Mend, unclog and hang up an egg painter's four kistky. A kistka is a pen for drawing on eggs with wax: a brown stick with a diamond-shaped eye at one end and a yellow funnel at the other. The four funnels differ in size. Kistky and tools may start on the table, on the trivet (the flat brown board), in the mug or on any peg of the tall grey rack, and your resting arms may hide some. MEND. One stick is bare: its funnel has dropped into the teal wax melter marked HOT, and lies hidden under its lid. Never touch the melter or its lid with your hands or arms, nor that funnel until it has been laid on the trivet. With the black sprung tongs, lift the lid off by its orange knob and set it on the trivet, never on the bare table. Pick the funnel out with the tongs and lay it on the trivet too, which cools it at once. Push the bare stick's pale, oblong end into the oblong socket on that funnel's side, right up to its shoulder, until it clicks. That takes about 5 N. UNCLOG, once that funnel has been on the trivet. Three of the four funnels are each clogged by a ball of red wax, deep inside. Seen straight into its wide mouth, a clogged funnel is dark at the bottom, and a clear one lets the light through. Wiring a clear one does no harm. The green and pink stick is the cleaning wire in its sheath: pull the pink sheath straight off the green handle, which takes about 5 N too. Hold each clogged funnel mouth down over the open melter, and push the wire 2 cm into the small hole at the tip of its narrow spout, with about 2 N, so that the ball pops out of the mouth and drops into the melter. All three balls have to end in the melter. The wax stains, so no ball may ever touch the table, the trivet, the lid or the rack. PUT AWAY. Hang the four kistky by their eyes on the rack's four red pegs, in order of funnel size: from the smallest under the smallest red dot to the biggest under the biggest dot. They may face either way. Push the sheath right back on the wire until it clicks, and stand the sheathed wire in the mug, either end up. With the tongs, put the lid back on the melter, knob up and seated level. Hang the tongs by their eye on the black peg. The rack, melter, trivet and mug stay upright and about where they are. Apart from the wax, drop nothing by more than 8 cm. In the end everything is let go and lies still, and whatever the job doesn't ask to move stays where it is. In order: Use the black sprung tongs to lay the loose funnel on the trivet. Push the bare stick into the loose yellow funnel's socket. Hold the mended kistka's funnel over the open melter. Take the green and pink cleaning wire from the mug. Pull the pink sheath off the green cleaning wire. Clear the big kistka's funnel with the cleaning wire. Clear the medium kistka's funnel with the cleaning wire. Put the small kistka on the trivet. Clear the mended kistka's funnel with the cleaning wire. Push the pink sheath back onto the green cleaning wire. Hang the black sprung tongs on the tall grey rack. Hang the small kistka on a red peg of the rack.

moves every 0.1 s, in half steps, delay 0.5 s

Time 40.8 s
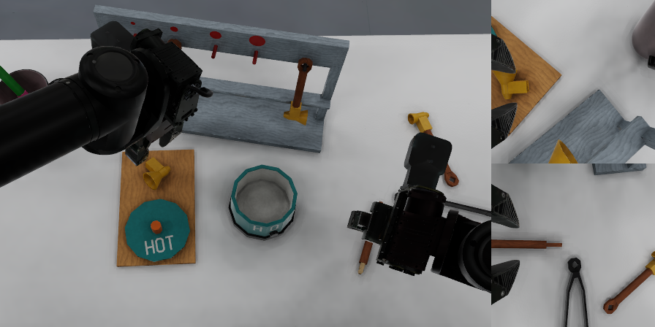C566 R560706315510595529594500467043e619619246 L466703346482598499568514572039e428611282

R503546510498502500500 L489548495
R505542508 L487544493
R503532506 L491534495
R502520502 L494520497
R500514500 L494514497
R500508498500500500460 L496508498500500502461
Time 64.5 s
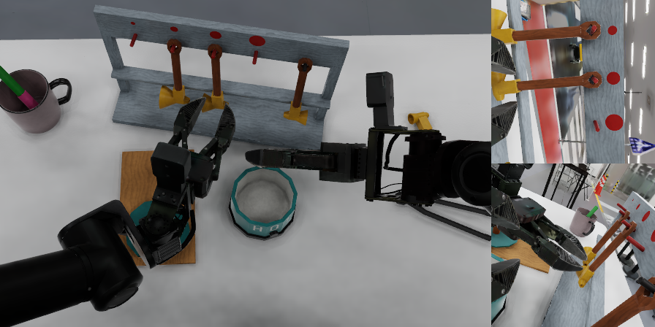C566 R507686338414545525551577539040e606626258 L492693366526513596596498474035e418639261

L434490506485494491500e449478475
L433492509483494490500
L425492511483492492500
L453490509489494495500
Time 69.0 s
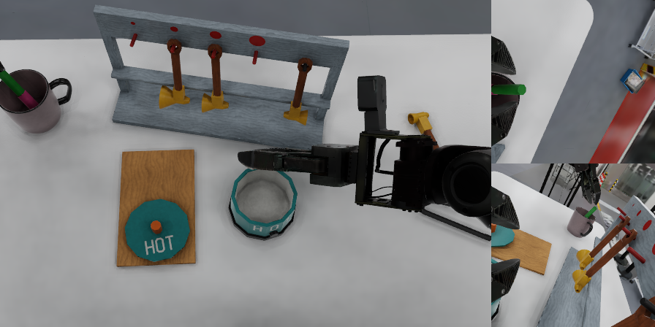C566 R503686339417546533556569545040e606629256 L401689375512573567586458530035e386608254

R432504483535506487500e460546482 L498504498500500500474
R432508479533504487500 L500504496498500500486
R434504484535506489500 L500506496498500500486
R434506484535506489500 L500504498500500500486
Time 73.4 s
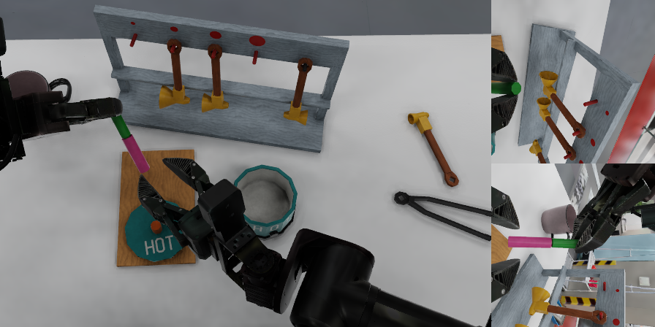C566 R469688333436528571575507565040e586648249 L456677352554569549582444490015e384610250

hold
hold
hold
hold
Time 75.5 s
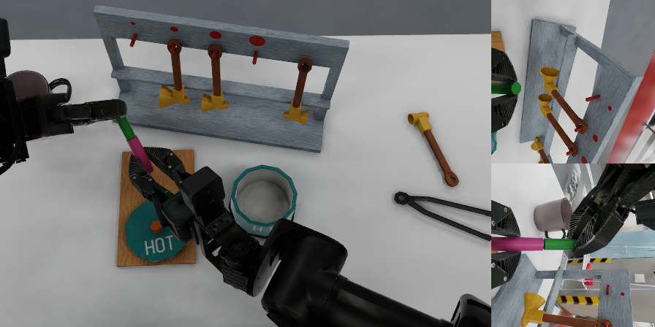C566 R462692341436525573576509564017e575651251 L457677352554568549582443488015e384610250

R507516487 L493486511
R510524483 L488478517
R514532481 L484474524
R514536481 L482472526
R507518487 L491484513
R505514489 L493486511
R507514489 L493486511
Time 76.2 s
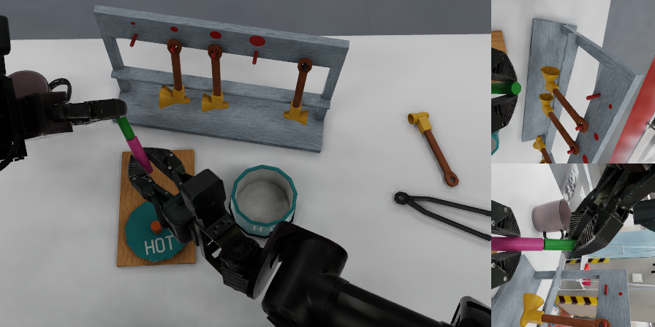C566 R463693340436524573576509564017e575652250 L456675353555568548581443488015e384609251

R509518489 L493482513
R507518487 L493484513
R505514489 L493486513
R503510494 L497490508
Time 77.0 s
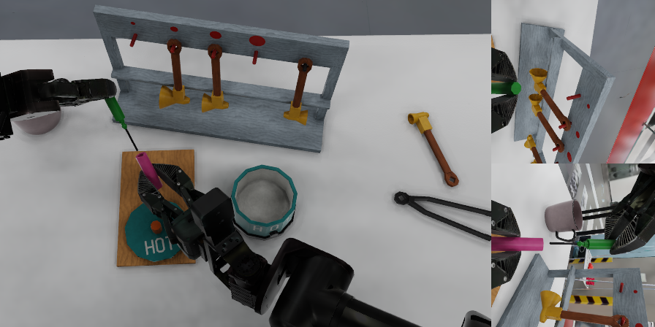C566 R465698336436524573577509564017e577653248 L454671357554568549582443488015e385607253

hold
hold
hold
hold
R520494500496502496490 L517494492504504502490
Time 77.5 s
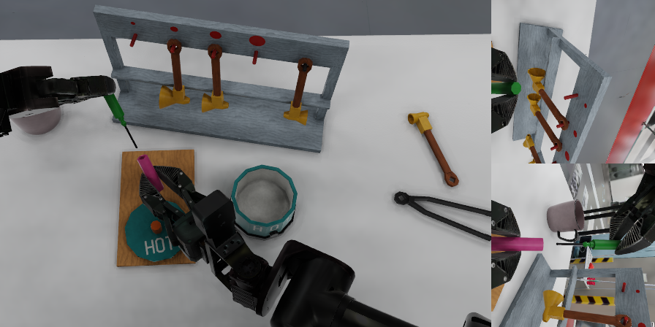C566 R465699336436525573577509564017e578653247 L454670357555568549581443488015e385607253

R540488500491506493490 L535490485511506505490
R559476504489510491490 L556486474517510506490
R565468506487510489490 L565488468519512508490
R571466505487510489490 L569486465519514508490
R571464505489510489490e550476495 L571484465519514508490
R571470505487510489490e544478494 L569484465521512508490
R571472503485512489490 L569484465521512508490
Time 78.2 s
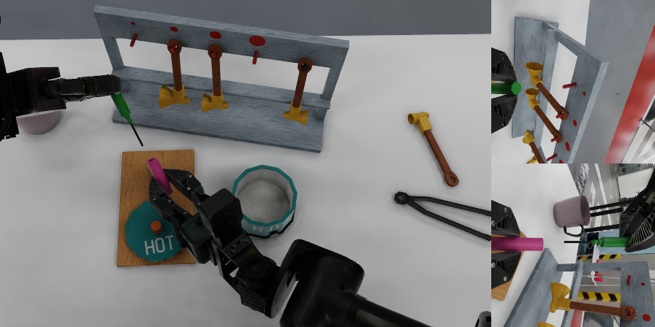C566 R474698335441534573580509560017e585650247 L461667355554565553583448480015e384608252

R573474505487510489490 L569488463519514508490
R571474505489508489490 L571488463519514508490
R575478507487508489490 L573488463519514508490e515528505
R573482505487506489490 L573488463519514508490e517530506
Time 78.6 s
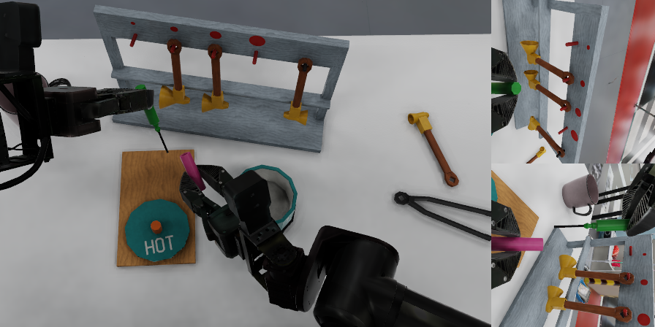C566 R489694335450547573585508553017e595644247 L474662350555560558584457466015e384609250

R575484507489504489490 L573482465519512506490
R575486505487504489490 L571482465519512506490
R575490505487506489490 L573484463519514508490
R573494507487506489490e522478496 L571486463519514508490
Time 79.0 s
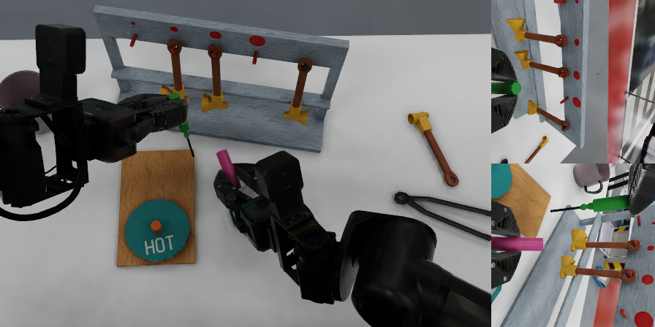C566 R503691334459559570588506547017e603638247 L487659344556555562583469453015e385612250

R571500503487506489490e518482496 L571484465519514508490
R570514501485508489490 L567478467519512508490
R570528497483510490490 L565472470517512508490
R562528498483510490490 L558472472515512507490
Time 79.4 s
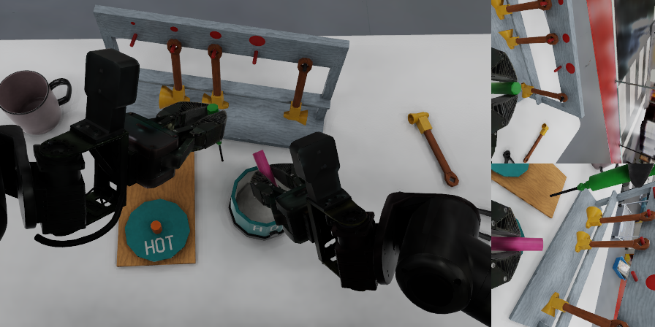C566 R518691334465569564590504544017e609632248 L500655338558549565580481443015e389617253

R558534496483510490490 L534462483510508503490e517506514
R556540495483510492490 L513454491e509498511
R556546493481512490490 L506444497
R552552493483512490490 L504464500
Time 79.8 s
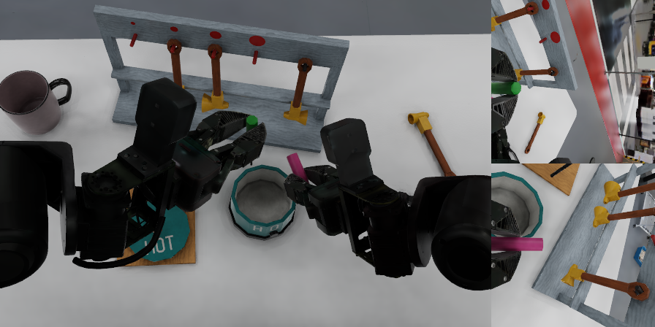C566 R530694333473577557592503539017e612629247 L511651333560545566577492436015e393619257

R540556494485510493490 L504484502
R523540494490506497490
R508532497
R498534498
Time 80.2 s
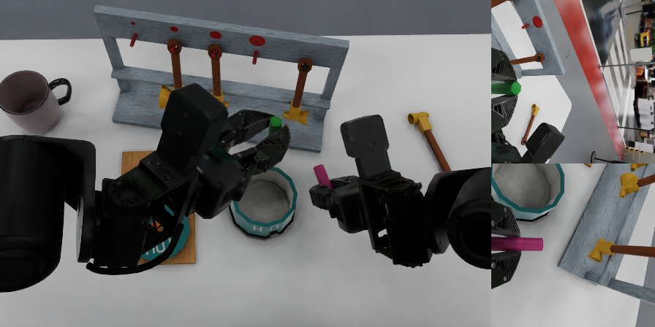C566 R542703331483586548595501532017e612628248 L515643331561544566575496434015e396619260

R498530496
R496518496e490516497
R496506500500500500520e492512497
R496502500500500500520
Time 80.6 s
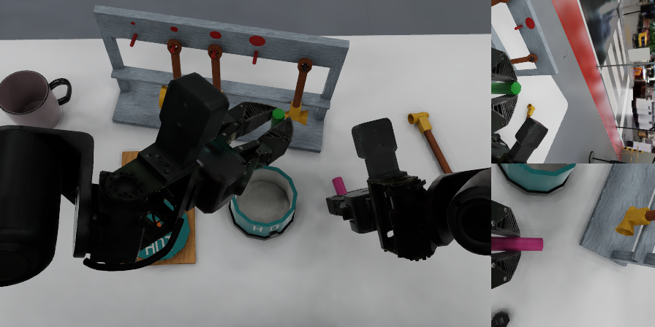C566 R548712331488589543596500528017e611630249 L515641331561543566574497433015e396618261

R498498502500500500517
R498498502500500500507
hold
R498498502
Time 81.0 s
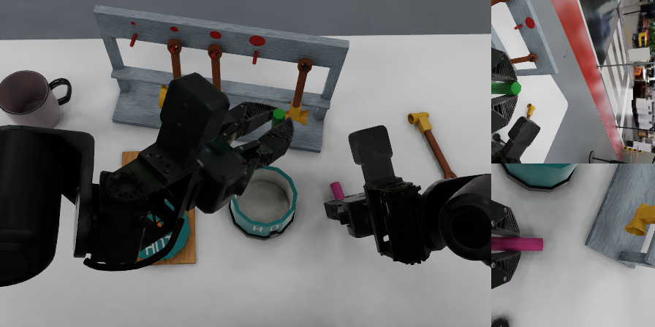C566 R548715330488590543596500528018e610631248 L515641331561543566574496433015e396618261

hold
hold
R500484498
R501472492
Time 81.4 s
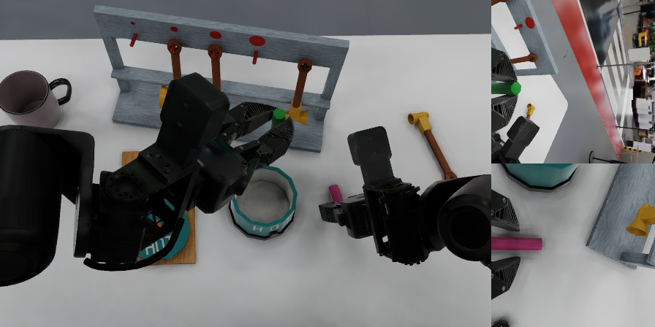C566 R547716330488590543596500528034e609631248 L515641331561543566574496433015e396618261

R505448487
R506434483
R505456491
R493460493510496501500
R483450486516496502500
R464444485524492504500
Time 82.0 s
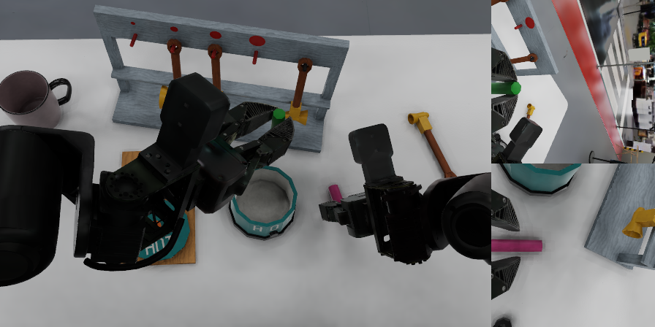C566 R547710328488590542596500528034e611630248 L515641331561543566574496433014e396618261

R455452488531490505500
R439464490531494507500
R433474494531498507500
R449488493519498506500
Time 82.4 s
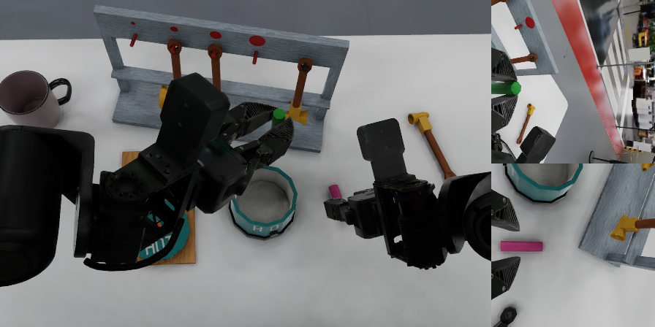C566 R545698327486586550596499529034e615627244 L516641331561543566574496433014e396618261

R447500497515502507500e472544485
R439496514521506506500e454560486
R430502507519506508500
R435504510519506508500
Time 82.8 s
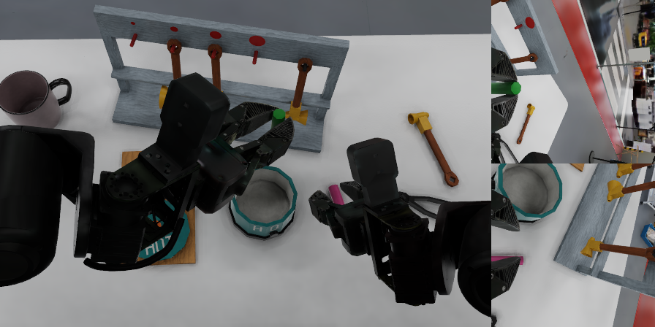C566 R535690327481572567595496531034e615630239 L516641331561543566574496433014e396618261

R431504515521508508500
R431506513519508508500
R429506511519506508500
R429504515521508508500
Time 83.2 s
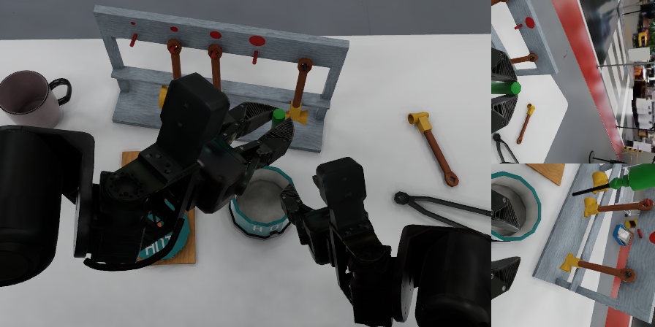C566 R525688330481562576596495528034e608638237 L515641331561543566574496433014e396618261

R431506513519508508500
R431508519515506507500
R434506528513504505500
R441500534511504505500
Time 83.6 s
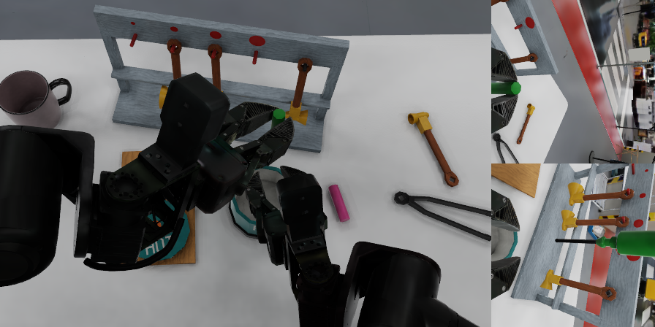C566 R510687335484545588598496520034e595649236 L516641331561543566574496433014e396618261

R448500541507504505500e433516515
R449500549e434510523
R453496555
R458494560498502502500
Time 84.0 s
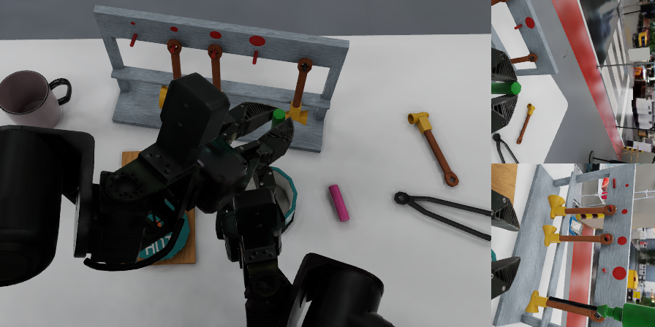C566 R498688340486535593599499515034e581655238 L516641331561543566574496433014e396618261

R462494560
R465494554
R472496541498500500500
R477498532e477482536
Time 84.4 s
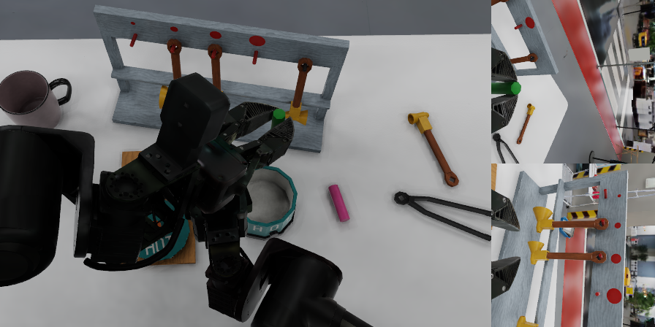C566 R488688350487533593599501514034e569656243 L516641331561543566574496433014e396618261

R483496528e485482536
R486498523500500500500
R485498515
R487498513
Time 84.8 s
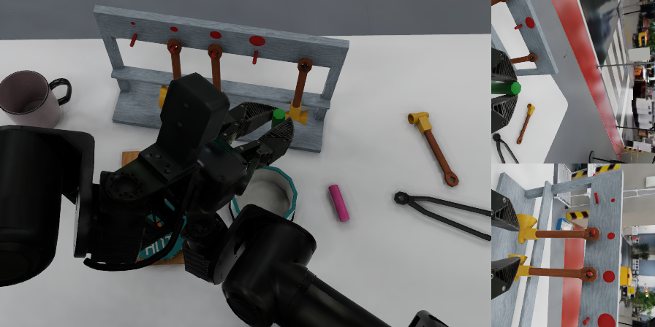C566 R482688359487534593599501513034e561655249 L516641331561543566574496433014e396618261

R489498513e496486524
R491498513e497482528
R491498513500500498500
R495500511
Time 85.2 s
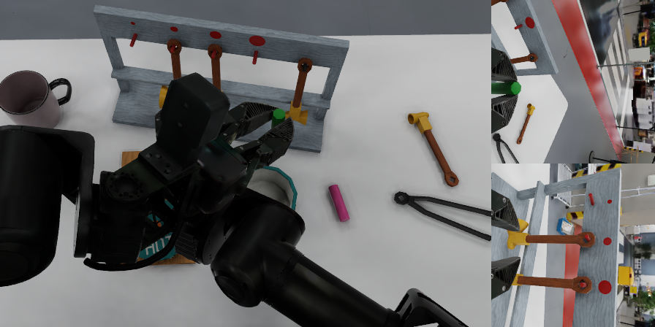C566 R479688363488535593599502513035e558652255 L516641331561543566574496433014e396618261

R494500505
hold
hold
hold
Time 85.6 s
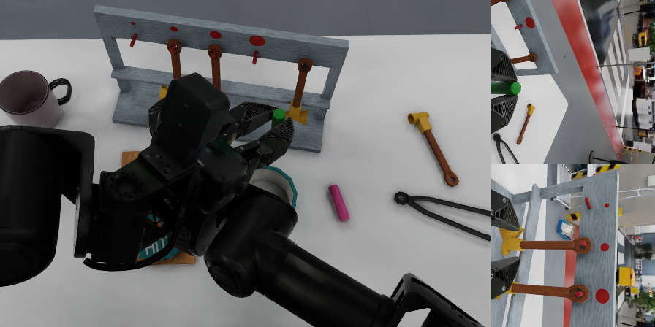C566 R478687366488536593599502512035e556650257 L516641331561543566574496433014e396618261

hold
R499502508
R498506516
R499510532
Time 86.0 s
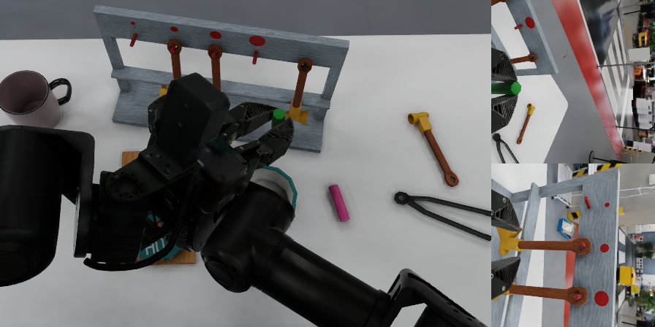C566 R477688366488536593599502512035e555650258 L516641331561543566574496433014e396618261

R500514542498500500500
R502514540e483476530
R499510532e485478528
R496506524
R496506518
R499504510500500500466
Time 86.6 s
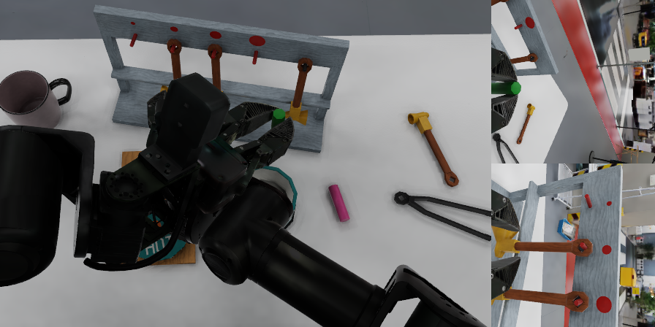C566 R476690373487537592599503512035e552647261 L516641331561543566574496433014e396618261

R500502504500500500466
R500500500500500500475
R500500500500500500488
R500500500500500500488
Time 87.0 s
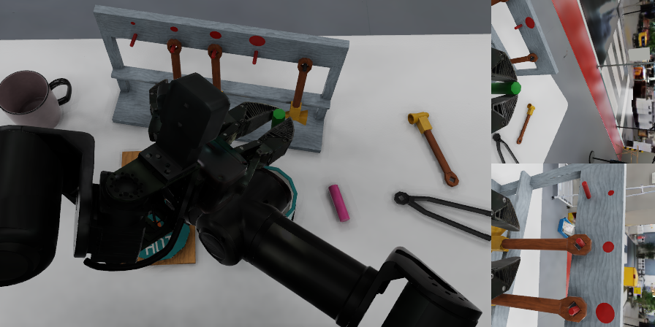C566 R476692377488537592599503512035e549645264 L516641331561543566574496433014e396618261

R500500500500500500488
R499496490
R498492482
R497492468e524502500
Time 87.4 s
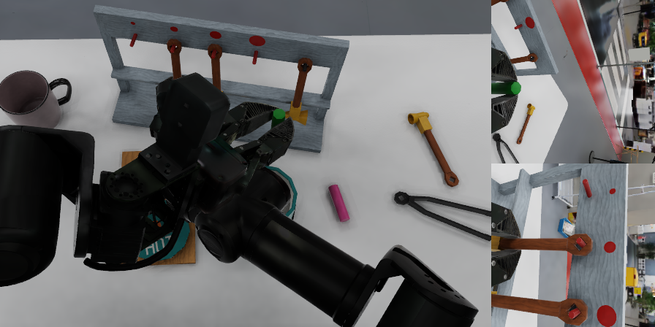C566 R476692377488537592599503512013e549645264 L516641331561543566574496433014e396618261

R496494460e528504499
R498492458507492489490
R504492459514484483490
R512500457518480476490
R514500456520480474490
R510498457519480472490
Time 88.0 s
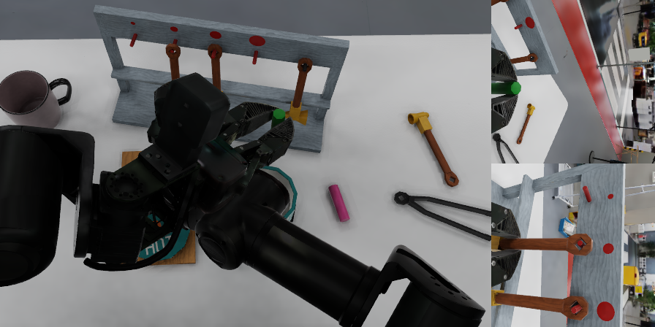C566 R475690371488536592599502513013e554645264 L516641331561543566574496433014e396618261

R512496459519480472490
R512492461520480474490
R512494461520480474490
R514494460519480472490
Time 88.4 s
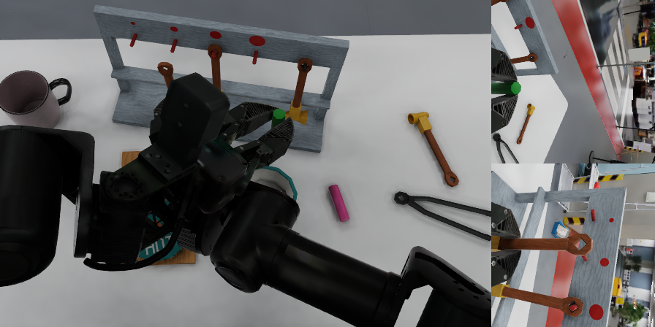C566 R477688363480527594595483525013e563646263 L516641331561543566574496433014e396618261

R516494460519480472490
R522490462519480472490
R527490463519480472490
R531490465517482470490
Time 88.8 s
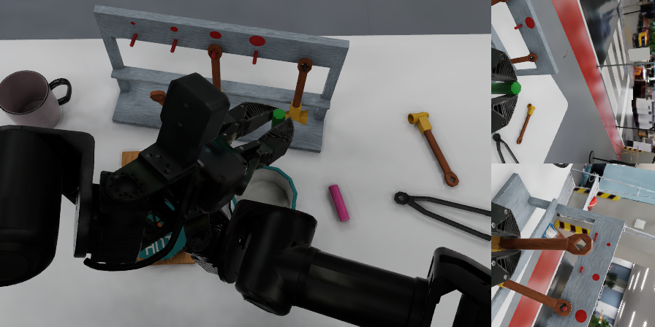C566 R479687355471518594586462534013e572644263 L516641331561543566574496433014e396618261

R533492467517482470490
R533488467519482472490
R537490466519482470490
R535492464517482470490
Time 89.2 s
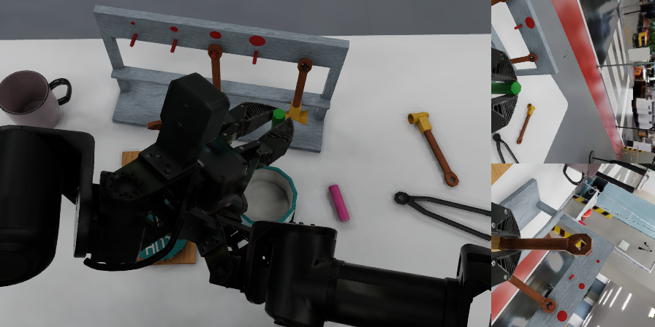C566 R483685348462512592571441538013e582639264 L516641331561543566574496433014e396618261

R535490466517482470490
R533494467517482470490
R531496467517480472490e545470488
R529502467515480472490e543470486
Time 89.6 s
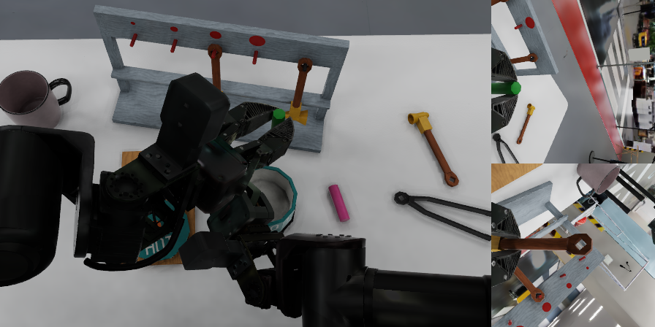C566 R489683342454510588555425537013e591634265 L516641331561543566574496433014e396618261

R531508467513480473490
R527508467513478473490
R527508469513478471490
R527510467513478471490
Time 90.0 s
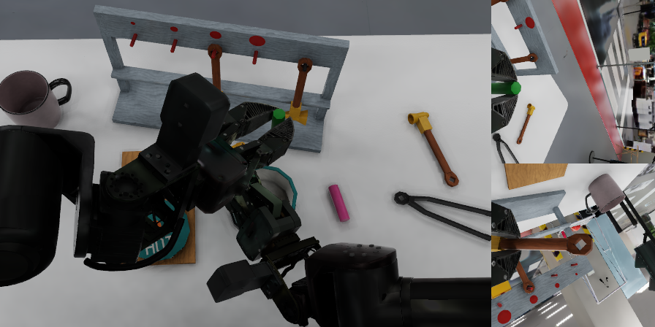C566 R494681336444509582533411532013e599627265 L516641331561543566574496433014e396618261

R525508467513478473490
R527512469513478473490 L500504500
R527510469513476473490 L500510500
R522508478510484481490 L500522498
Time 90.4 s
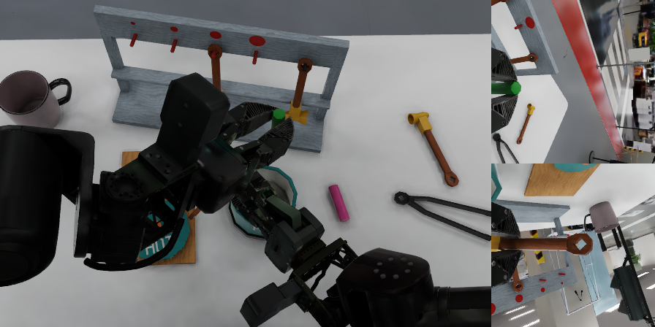C566 R499683329434514574509404526013e606620263 L516641331561543566574496433014e396618261

R513502489507492489490e515492487 L500532498
R505502489503494494490e511498489 L500534496
R507502491502496496490 L498528498
R505502493 L498524498
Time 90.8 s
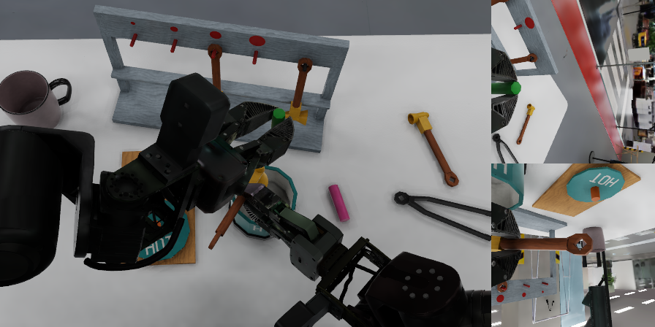C566 R505685322425521563485402515013e611613262 L516642331562542567574497433014e396619260

R506502495502498496490 L498520500
R503502494502496496490 L498520498
R505500493502496496490 L498520498
R506502495 L498520498
